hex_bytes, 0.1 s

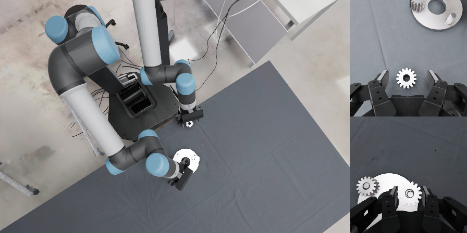R 44 855 -137, 39 89 -25, -54 0 -84, 39. L 76 862 117, 13 90 -43, -95 -1 -30, 65. Camera 926, 0 99 17, 100 0 0

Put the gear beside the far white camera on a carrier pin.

7F5802814800800800C928008008008008008003D3
